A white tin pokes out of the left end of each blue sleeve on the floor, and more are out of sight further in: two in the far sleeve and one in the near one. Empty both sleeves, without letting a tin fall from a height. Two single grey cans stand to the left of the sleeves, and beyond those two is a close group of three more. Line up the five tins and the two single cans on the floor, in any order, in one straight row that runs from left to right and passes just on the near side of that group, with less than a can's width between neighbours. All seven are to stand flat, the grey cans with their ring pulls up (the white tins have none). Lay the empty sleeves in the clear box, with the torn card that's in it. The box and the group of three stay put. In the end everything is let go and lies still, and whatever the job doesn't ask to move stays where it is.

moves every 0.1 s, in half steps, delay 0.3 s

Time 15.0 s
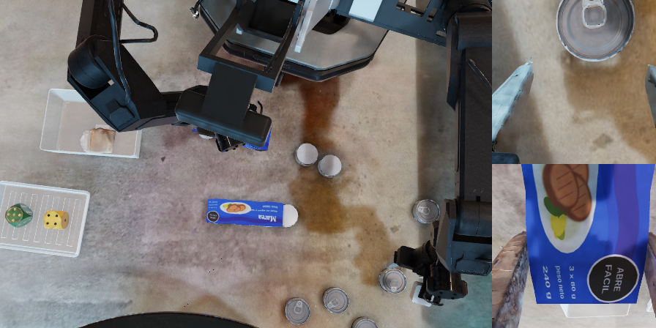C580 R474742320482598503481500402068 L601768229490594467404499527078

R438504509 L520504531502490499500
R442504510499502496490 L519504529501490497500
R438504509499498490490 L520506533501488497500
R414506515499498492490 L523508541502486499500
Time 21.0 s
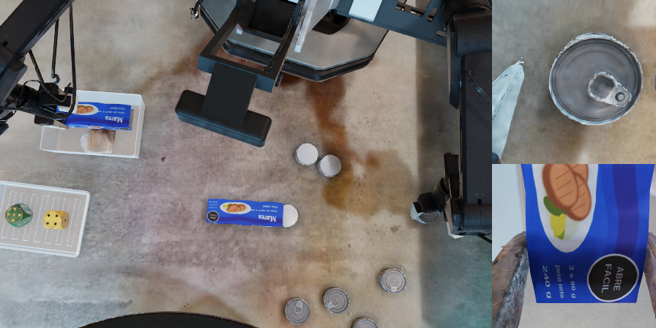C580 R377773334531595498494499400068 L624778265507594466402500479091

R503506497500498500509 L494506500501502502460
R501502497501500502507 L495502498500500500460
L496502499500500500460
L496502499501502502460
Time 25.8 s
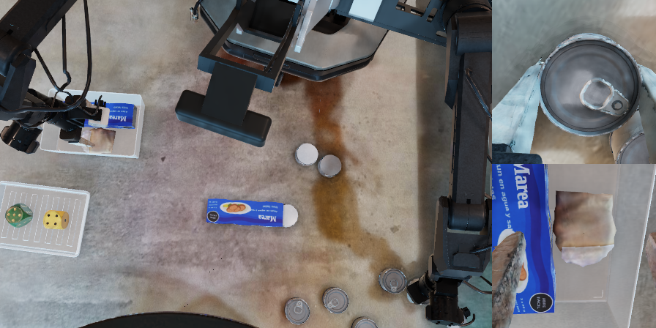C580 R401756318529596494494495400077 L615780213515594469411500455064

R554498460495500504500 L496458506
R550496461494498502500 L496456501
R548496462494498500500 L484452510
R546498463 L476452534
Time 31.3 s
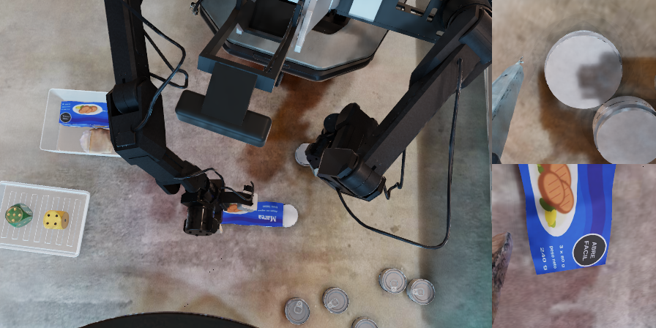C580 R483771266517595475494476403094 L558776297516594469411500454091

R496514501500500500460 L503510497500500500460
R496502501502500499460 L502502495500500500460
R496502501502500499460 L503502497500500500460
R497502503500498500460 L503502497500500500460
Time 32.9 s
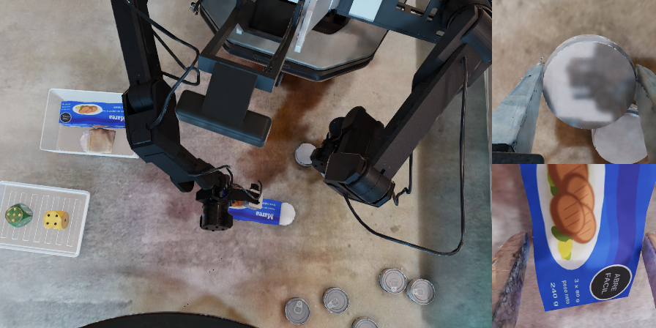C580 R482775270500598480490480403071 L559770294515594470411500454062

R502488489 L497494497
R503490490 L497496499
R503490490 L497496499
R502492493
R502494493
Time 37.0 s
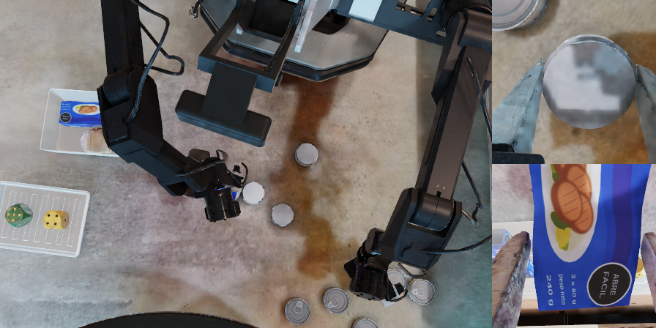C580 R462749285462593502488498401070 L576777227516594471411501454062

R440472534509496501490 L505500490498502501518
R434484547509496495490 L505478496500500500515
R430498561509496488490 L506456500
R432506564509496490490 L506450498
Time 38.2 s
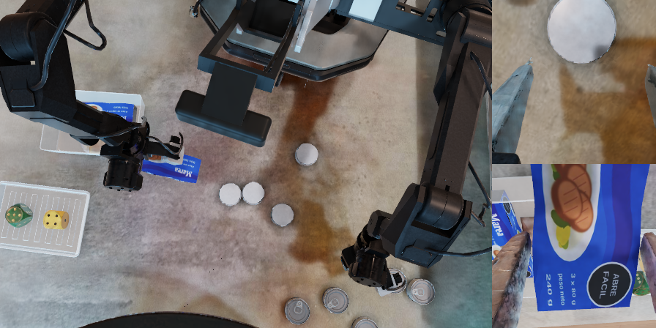C580 R433740298486599496490495401069 L571766235511594467406499465078

R456520562509498484490 L477508567504518499506
R439520573510500486490 L468510579504520501500
R454518563510500492490 L482512568508514499500
R455518558511500490490 L483512565508514499500
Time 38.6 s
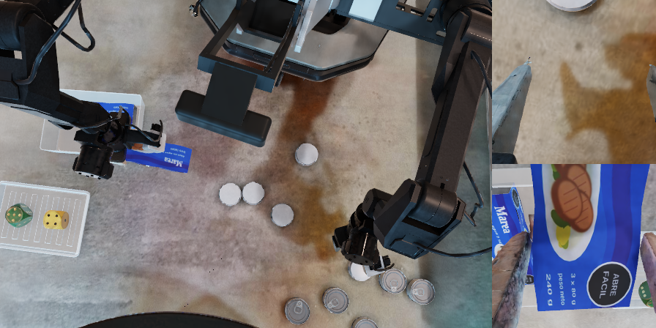C580 R425741304497600496492495400069 L567766246507594467403499475082

R455520558509500484490 L477508567504518499500
R436524565511502488490 L468510579504520501500
R453522559512502492490 L482514568508514499500
R456524556514502491490 L483512565508514499500
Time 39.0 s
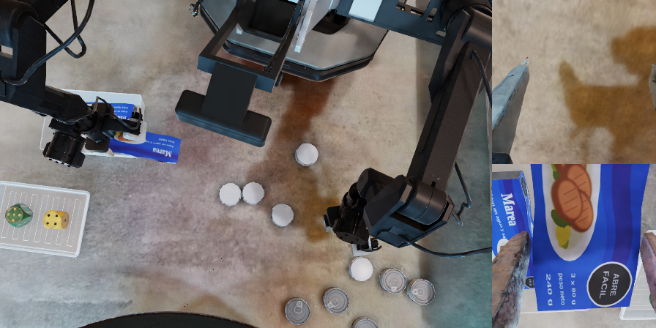C580 R417742309506600494493494400069 L562767257504594467401499486083

R452524551510502486490 L479508567504518499500
R436526552511504488490 L471508580504522501500
R452524551512504492490 L482512568508516499500
R455526546510504492490 L483512565508516497506
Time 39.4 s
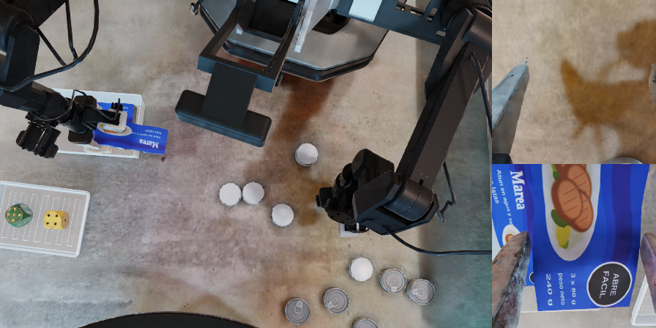C580 R408744314514599494494495400069 L556768268501595468400499496083

R453526542509502488490 L476508566504518499506
R437528543509504490490 L468508579504520501500
R453526542510506492490 L482510570508516497500
R458526538510506492490 L483510565508516497500
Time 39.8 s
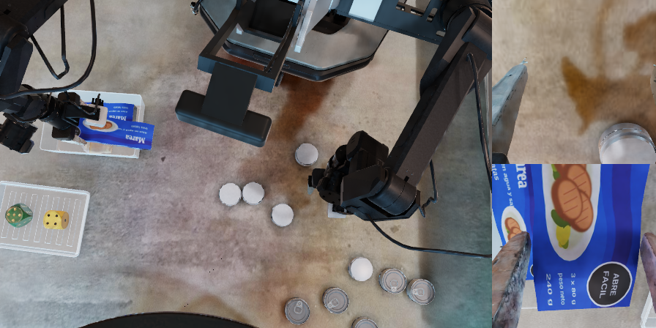C580 R399746316520598494495495400069 L551768279497595469400499507087

R461524535509504490490 L480508558504516499500
R459522534508504493490 L479508560504516501500
R466522537511504494490 L486510558506514498500
R477520536511504494490 L492508543504510499500
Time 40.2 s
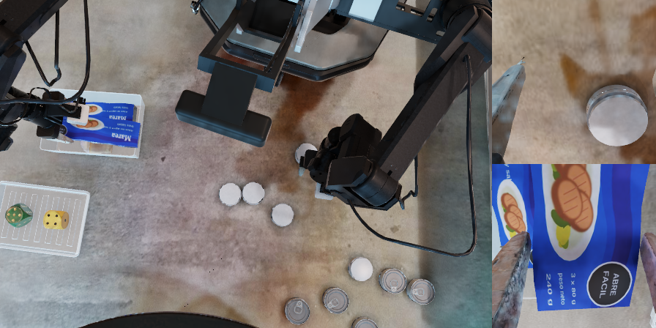C580 R389749318524597494495495400069 L547769290495596472402500518089

R482518532508504493490 L491506535504508499500
R484516533508506493490 L495506529504508499500
R487516534509506495490 L495506527504508499500
R489516534509504495490 L498506524502506499500
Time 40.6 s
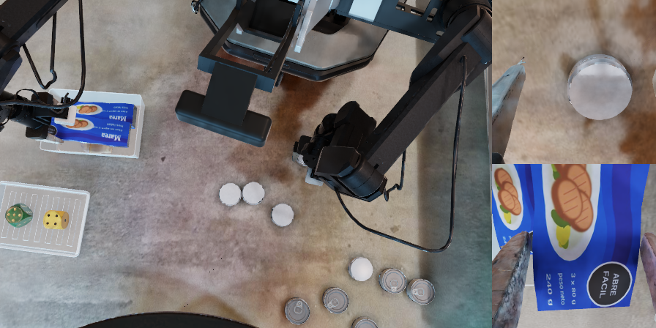C580 R383750318526596495495496400069 L543769298492596473403499524089

R490516533509504495490 L498506524501506497500
R489514534509504495490 L498506524503506497500
R491514535509504495490 L496506525504506499500
R495514534507506495490 L498506518
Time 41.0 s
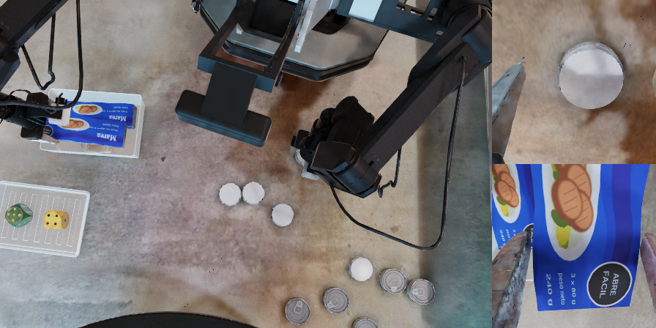C580 R380751318528596495495496400069 L542769302492596474404499528089

R499512532507506495490 L503508514
R501512534509504497490 L505506509
R503512533509504497490 L505506507
R503512533509504497490 L505506507
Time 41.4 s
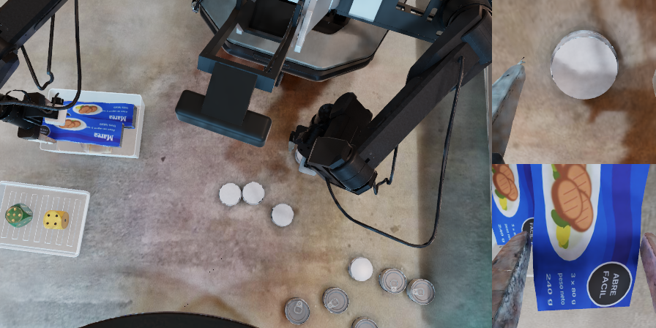C580 R378752319528596495495496400069 L541769304492596475405499530089

R503512533509504495490 L505506507
R503508527508504497490 L504504505
R501504515 L501502504
R502502506 L501502502
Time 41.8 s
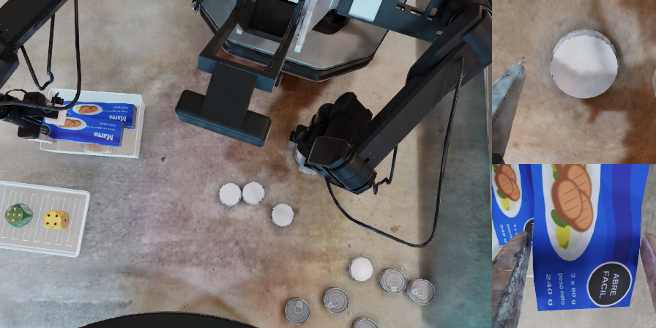C580 R378752320529596496494497400069 L541769305492596475405500530089

R500500500
hold
hold
hold
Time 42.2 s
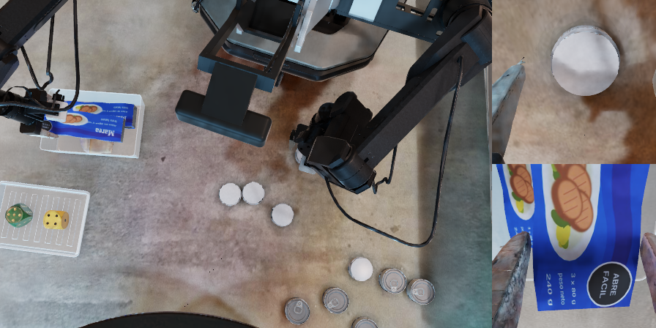C580 R378754323530595498493500400069 L541770305492597475405500530089

R499524498500504500490 L499512498
R501548496500506500490 L501524497
R502572493499506498490 L501534497
R506582494499508498490 L503538497
R502558493 L503528497
R502544489500504500490 L503526497
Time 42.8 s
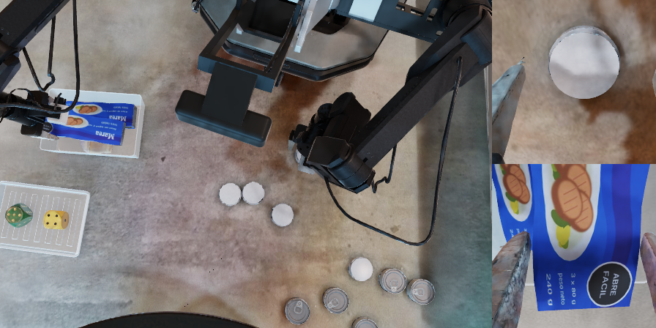C580 R378758322529596497489500401069 L541772305492597475405500531089

R498540484500506500490 L501528497
R501536485 L501530497
R504530494 L502528499
R506520500499500498514 L502516499500500500460
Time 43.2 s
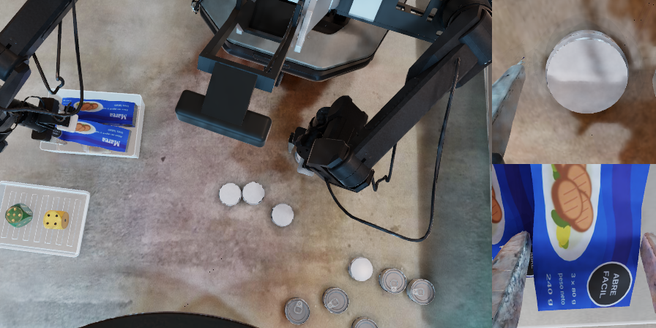C580 R378769322530595496485501401069 L541777305492597475405500531089

R508516504501500497508 L502506499500500500460
R508510506501498497505 L501502497500500500460
L499502498500500500460
L499502498500500500460
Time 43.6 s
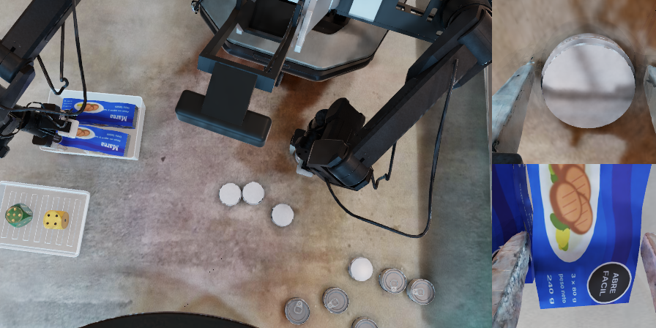C580 R377773319529596495484500401074 L541782305492597475405500531069

L499500498500500500460
hold
R502478499 L499484498
R501456502 L499466498
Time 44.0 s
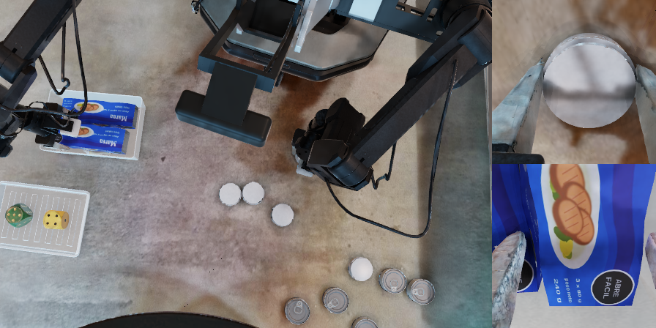C580 R378774320530595495484500401076 L541782305492597475405500531062

R497428499 L499446492
R494414502 L497432484
R495424504 L493438479
R497442503 L493452479
R499470503 L495472487
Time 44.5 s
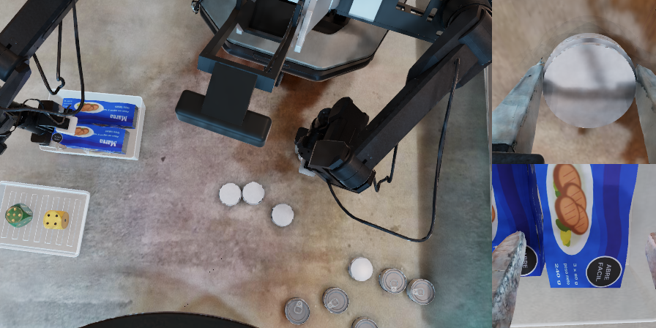C580 R378766319530595495485500401076 L543777305493597477405501532062

R500490506 L496486495
R502500506 L496492499
R499500504 L496492501
L496492501
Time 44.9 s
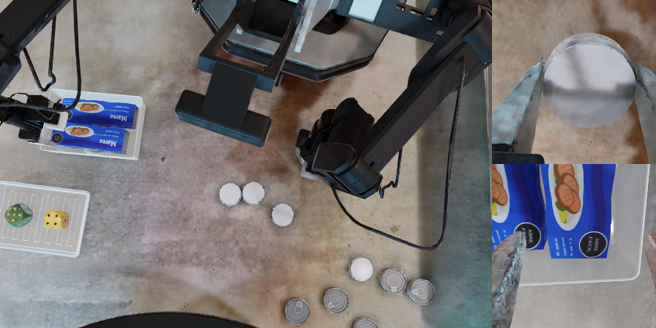C580 R378756319529596495485499401076 L543770302492597476405500532062

L496492499
L495494498
L495496498
hold
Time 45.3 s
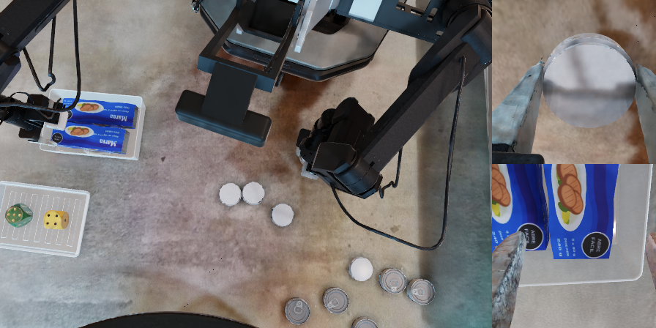C580 R378756319529596495485499401076 L543770303493597476405501532062

hold
hold
hold
R489476504500502500505 L506498475500508500490
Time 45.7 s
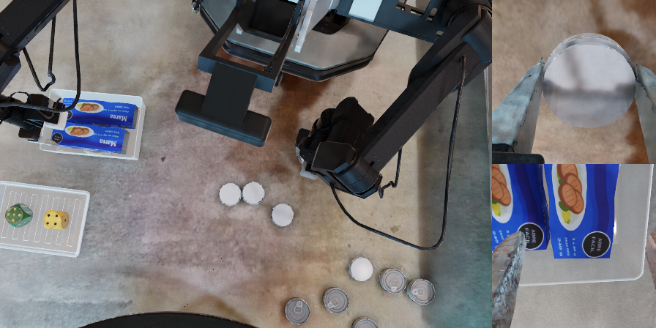C580 R378756319529595495485499401076 L542769302492597476405500531062

R477452508500502500505 L512498449500518500490
R465434510501500502511 L517498422498520501490
R463428504499500504509 L524500413497520499490
R466432501499500503505 L519500417498520501490
R473446501499500503505 L520498419498520501490
R477458502499500503505 L520498419498522501490
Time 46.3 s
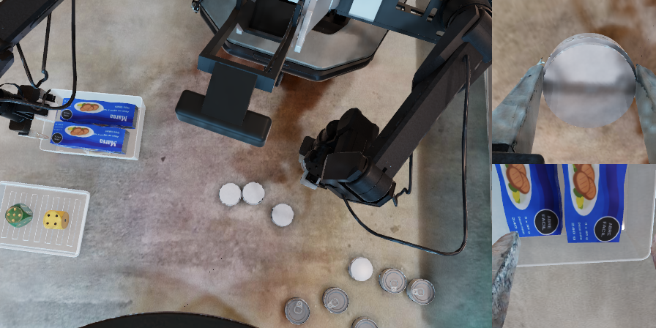C580 R375748323531595496484501401086 L544769295489597479410500544062

R482466502 L521498416496522499490
R487478500 L520498412496522499490
R492490496 L521500414498522501490
R499496496 L521498414498522501490
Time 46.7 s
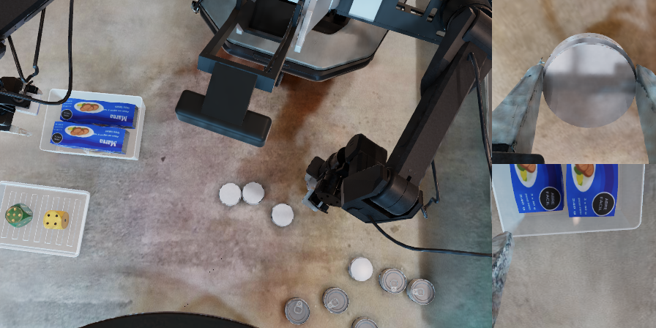C580 R370738324530595496484501401092 L547768281485597481419499559062

R501498496 L522498412496522499490
R501498496 L520496412496522499490
R501498496 L521496414498522501490
L521496414498522501490
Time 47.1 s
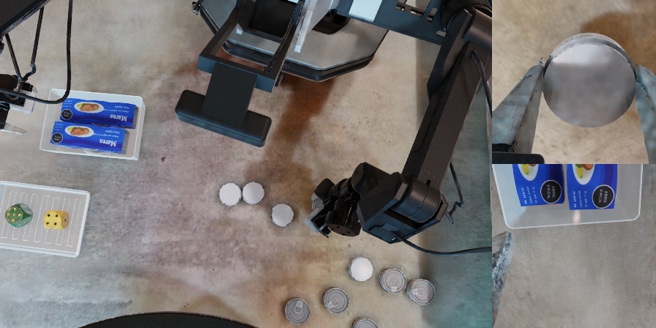C580 R369736324530595496484501401093 L550769269482597484429499570062

L521496410496522501490
L520496412496522501490
L522500412496522499490
L523508415497524499490
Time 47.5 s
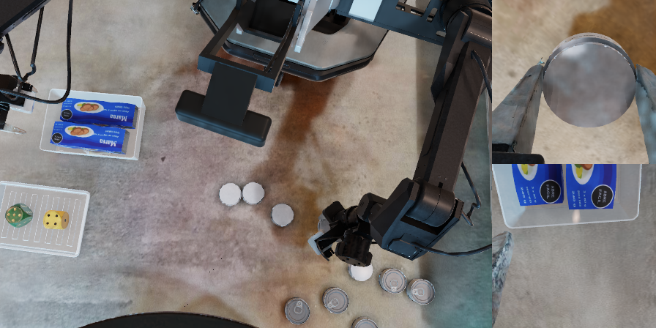C580 R369736324530595495484500401093 L553768253479597488444498583062

L522512429500520500490
L517534452498510501490
L513554470498506501490
L507560489
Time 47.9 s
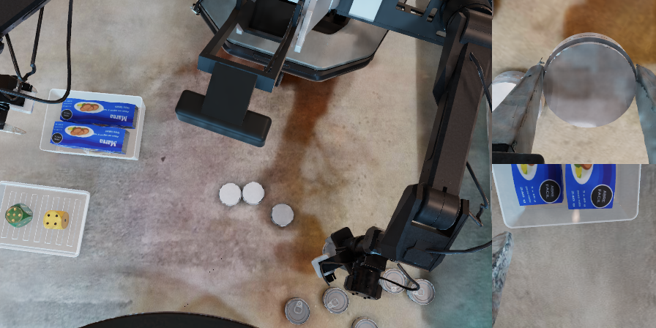C580 R369736324529595495484500401093 L556769238477597490459499591062

L508556499
L508538497
L506520492
L503506490498500501518
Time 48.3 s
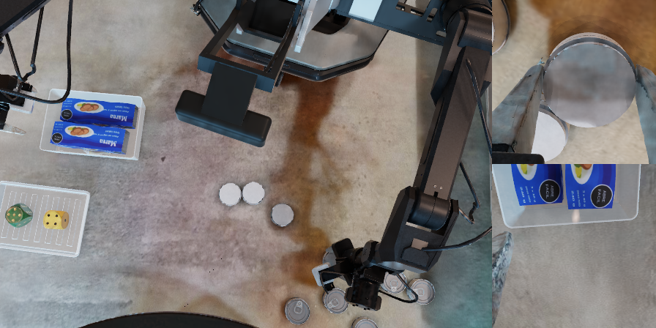C580 R369736324529595495484500401093 L557776233476597491463500593062

L504502492498500501518
L505502496500500500515
L506502500
L508502499
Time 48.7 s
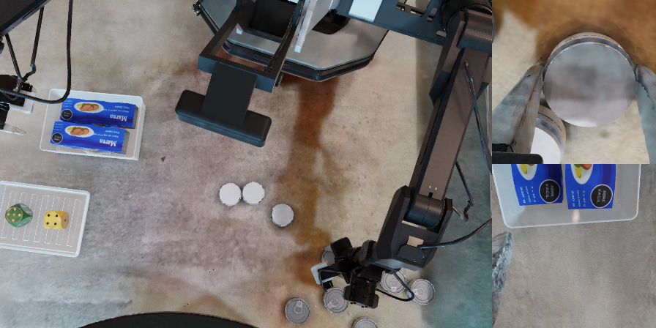C580 R369736324529595495484500401093 L557781233477597491463499593070

L507504502
L507504502
L505476502
L503446503
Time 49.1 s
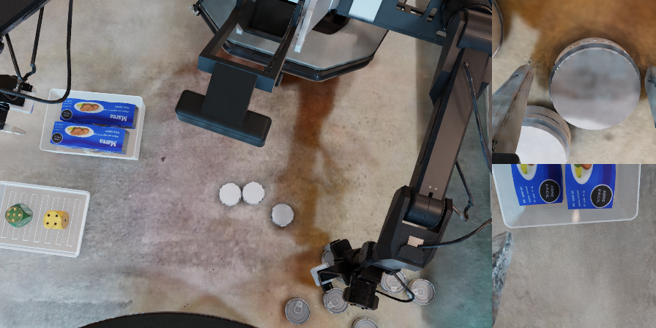C580 R369736324529595495484500401093 L557781232476597490463500593078

L481434513
L463436522497500503500
L456452537
L448476552501500504506
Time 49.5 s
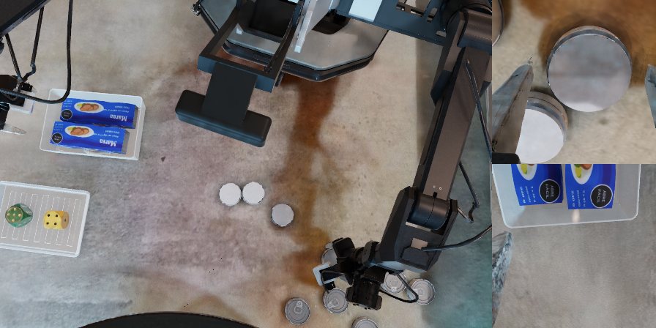C580 R369736324529595495484500401093 L558776233477597491462499593078

L443494556499500504506
L439504562
L458504544
L457502541501502504500
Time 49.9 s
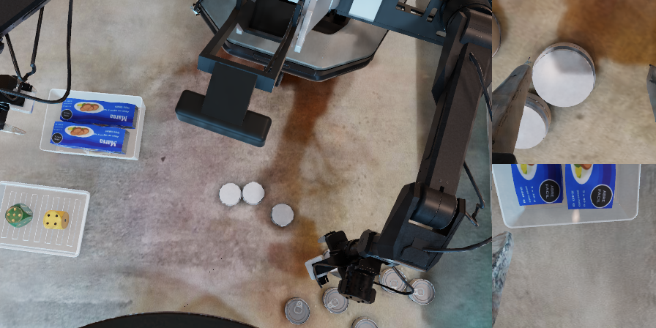C580 R369736324529595495484500401093 L550768238474596489462501592081

L450504545499500504500
L440504559
L455504546
L461506541501502504507
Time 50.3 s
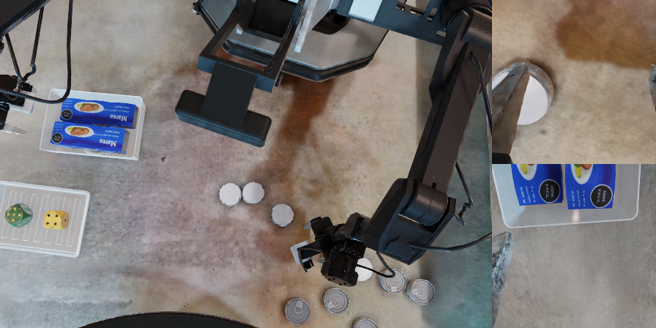C580 R369736324529595495484500401093 L542768246473595488462501593083

L463504539499500503507
L462506543
L462504543501502504500
L473504531
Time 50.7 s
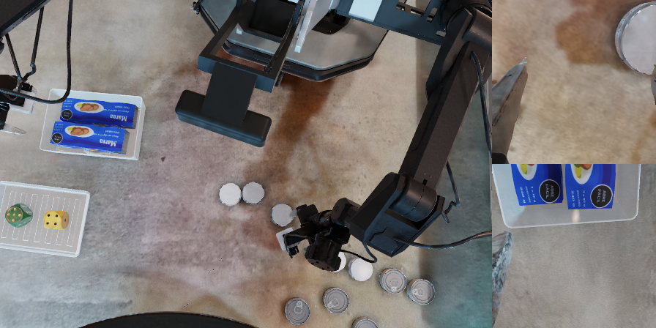C580 R369736324529595495484500401093 L533769253470595487462501593088

L479504524
L480504522
L482502521
L485502518
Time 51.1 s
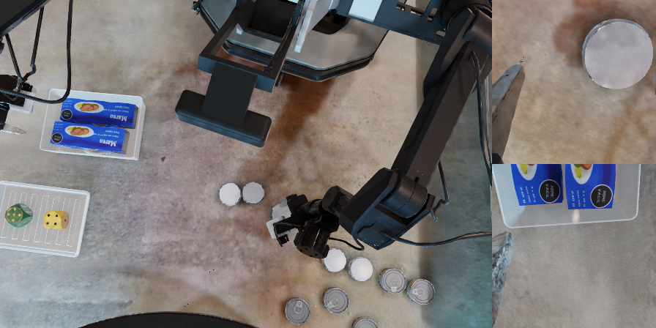C580 R369736324529595495484500401093 L527769259469594487463500593090

L487502517
L487502517
L487502517
L490502514
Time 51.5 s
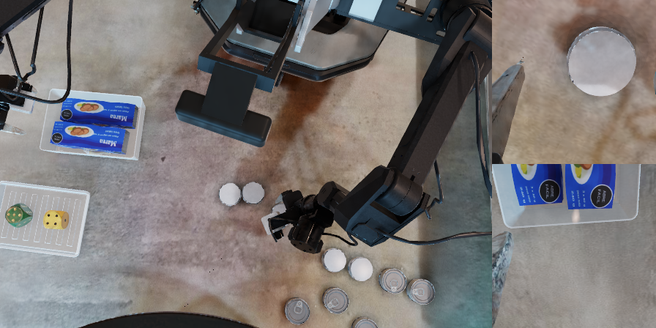C580 R369736324529595495484500401093 L525769261469594487463500593090

L495504510
L498502505
L498502505
L498502505
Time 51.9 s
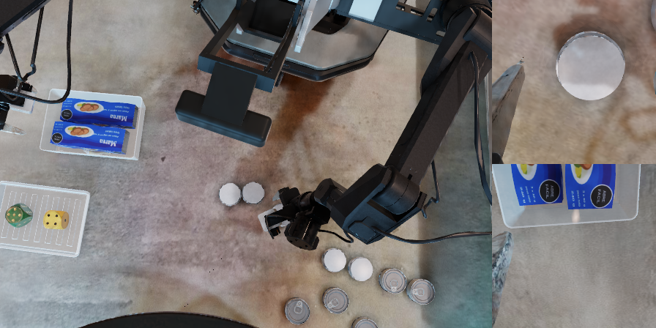C580 R369736324529595495484500401093 L523769263469594487463500593090

L498502505
L498502505
hold
hold
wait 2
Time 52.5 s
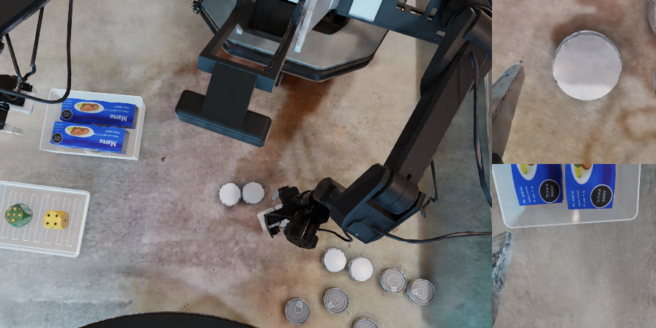C580 R369736324529595495484500401093 L523770264469594488463500593090

L500518500
L497536499
L499548503
L500550500
L503544497
L507540495
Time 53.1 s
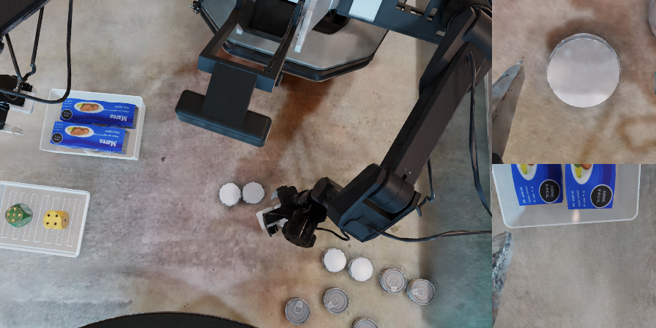C580 R369736324529595495484500401093 L522774265469594488463500593090

L507522495499500503460
L505508496499500503460
L505502496500500500460
L503500497500500500460
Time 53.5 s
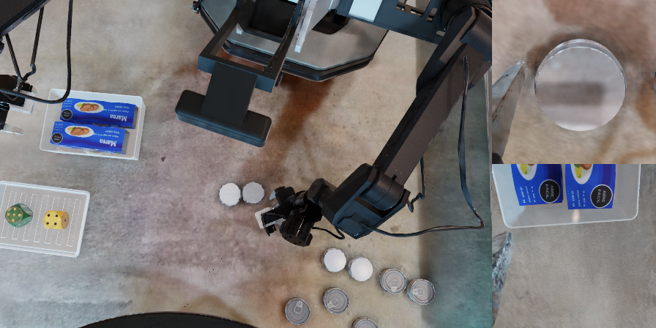C580 R369736324529595495484500401093 L522781265469594488463499593083

L503500497500500500460
L503500497500500500460
L501482497
L502464499
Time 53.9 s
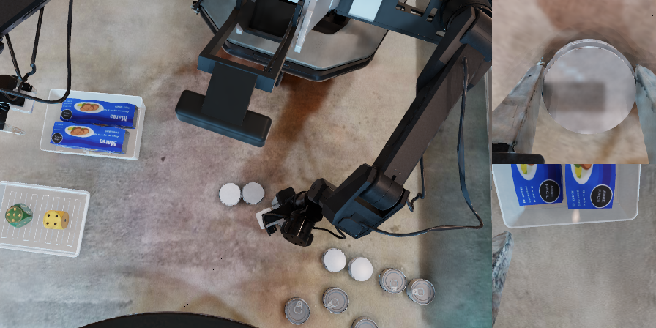C580 R369736324529595495484500401093 L522782264468594487462500593062

L503444490
L500430475
L497436467494498502490
L497446467495500504490
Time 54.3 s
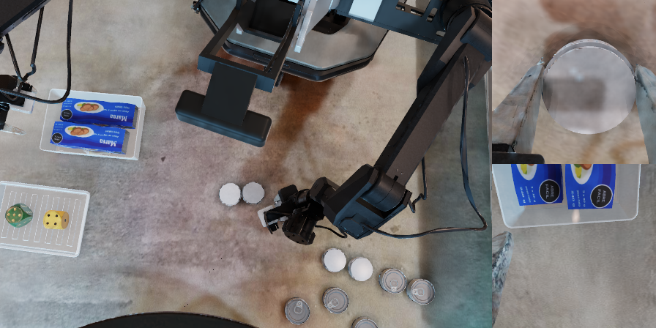C580 R369736324529595495484500401093 L524780267470595490463498593062

L497470480
L498484488
L496492495
L496494495
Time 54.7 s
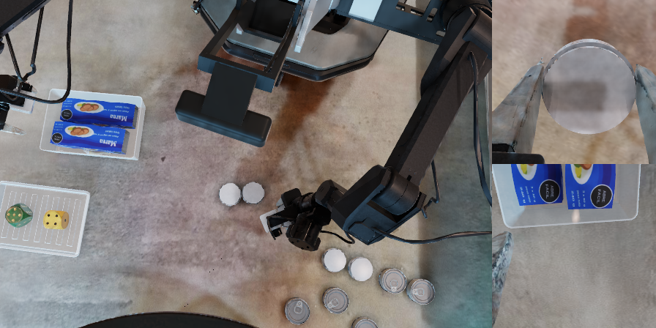C580 R369736324529595495484500401093 L524770263469594488463499593062

L495492491
L495492491
L495494493
L496494495
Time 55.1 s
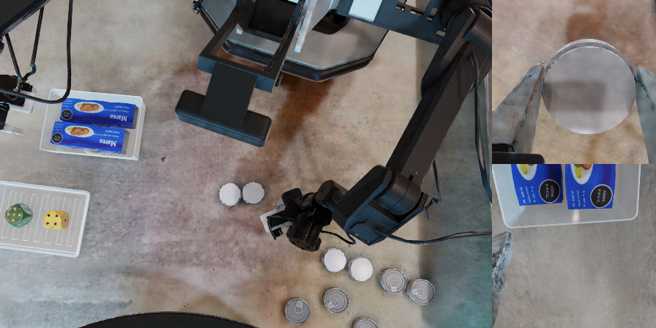C580 R369736324529595495484500401093 L524770263469594489463499593062

L499496496
L499498496
hold
hold
hold
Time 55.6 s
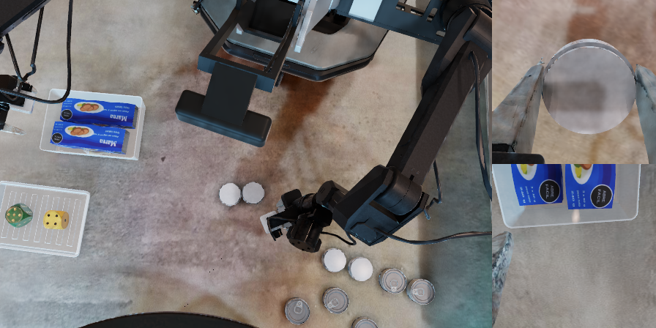C580 R369736324529595495484500401093 L524769262469594488463499593062

L514500480
L528498458
L541496435
L542492421
L539492425
L541498428
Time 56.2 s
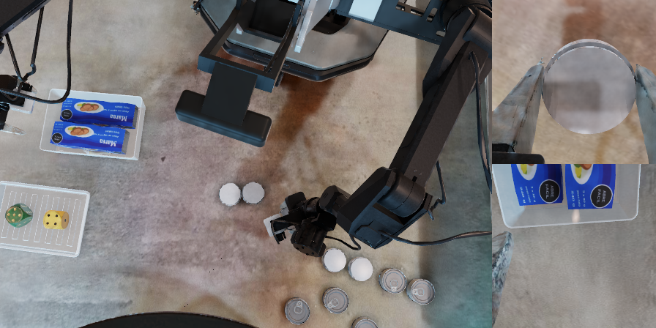C580 R369736324529595495484500401093 L526770261468594491464497593062

L541506430
L536508441
L525534464
L515556482
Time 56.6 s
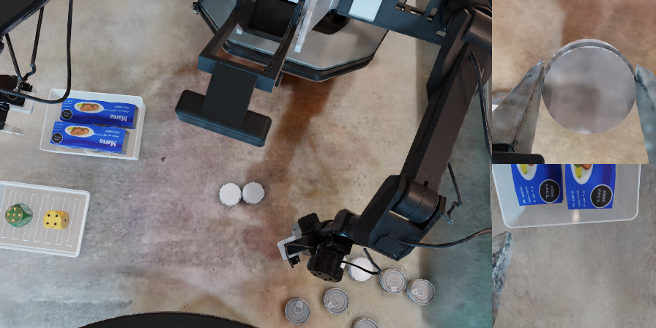C580 R369736324529595495484500401093 L534768246468594489464498593062

L508564497
L505560507
L501540504
L501522496
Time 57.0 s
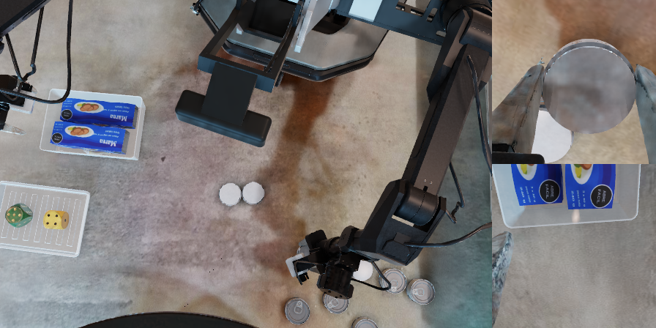C580 R369736324529595495484500401093 L539772237468594486463501593062

L500508494498498501518
L501504496499498498518
L501502497499500498515
L503504503
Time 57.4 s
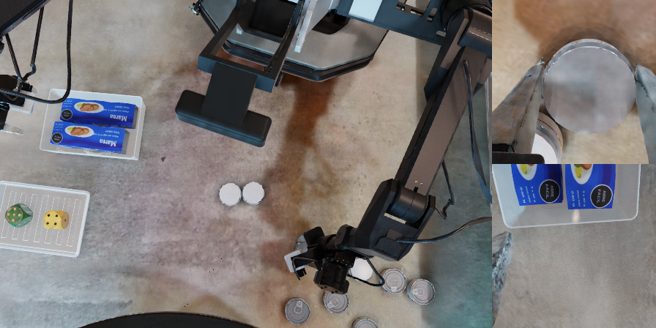C580 R369736324529595495484500401093 L539781240469594489463499593062

L504506505
L505508507
L505508507
L502480506
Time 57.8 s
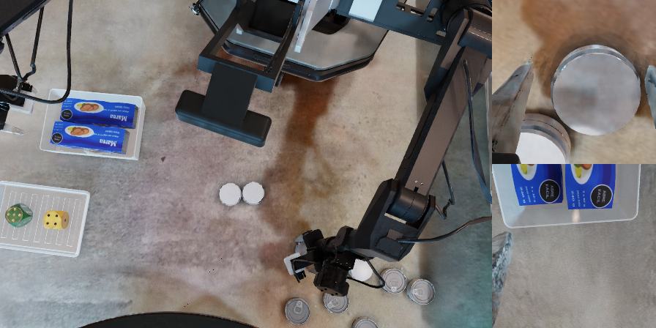C580 R369736324529595495484500401093 L538780238468594487463500593078

L500454506
L481430519
L463420532
L445448555501500502505
L442482565503502501505
L449502565
